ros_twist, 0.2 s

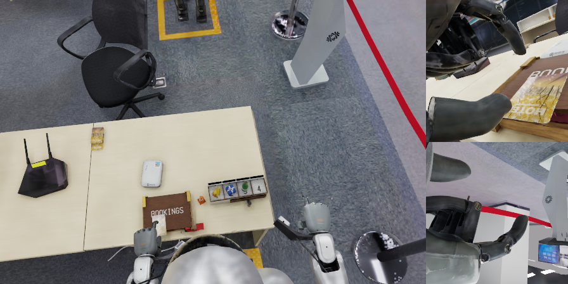R 319 -343 178, 39 -4 -92, 90 22 37, 60, tips -69 125 34, -20 212 74, -19 120 31, -40 123 35, -59 115 34. L 290 215 79, 46 4 -89, -88 -9 -46, 49, tips 44 -116 95, 41 -169 121, 16 -111 61, -1 -116 67, -23 -112 66. Camera 35 -6 1305, 46 -1 -89, -6 -100 -2

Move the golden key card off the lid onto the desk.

right_twist: {linear: {x: 0.000, y: 0.000, z: 0.000}, angular: {x: 0.00, y: 0.00, z: 0.00}}
right_gripper: {position: 0.060}
right_thumb: {thumb_x: 0.000, thumb_y: 0.000, thumb_z: 0.000}
right_index: {index_x: 0.000, index_y: 0.000, index_z: 0.000}
right_middle: {middle_x: 0.000, middle_y: 0.000, middle_z: 0.000}
right_ring: {ring_x: 0.000, ring_y: 0.000, ring_z: 0.000}
right_little: {little_x: 0.000, little_y: 0.000, little_z: 0.000}
left_twist: {linear: {x: -0.020, y: -0.004, z: 0.004}, angular: {x: 0.02, y: -0.29, z: 0.01}}
left_gripper: {position: 0.054}
left_thumb: {thumb_x: 0.000, thumb_y: 0.000, thumb_z: 0.000}
left_index: {index_x: 0.000, index_y: 0.000, index_z: 0.000}
left_middle: {middle_x: 0.000, middle_y: 0.000, middle_z: 0.000}
left_ring: {ring_x: 0.000, ring_y: 0.000, ring_z: 0.000}
left_little: {little_x: 0.000, little_y: 0.000, little_z: 0.000}
